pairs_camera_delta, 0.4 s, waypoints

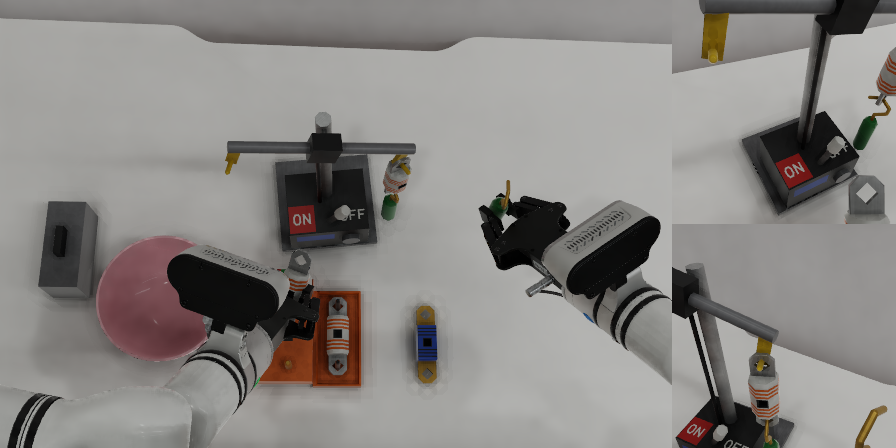R 172 -13 921, -46 -46 76, 82 -54 17, 17. L -47 71 914, 27 -30 92, 93 33 -16, 26. Camera 1057, 0 -31 -95

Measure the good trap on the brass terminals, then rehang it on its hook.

R: grip=-17 | L: position x=-28 y=-47 z=-36 rotation rx=+25.6 ry=+9.0 rz=-0.4 grip=-26
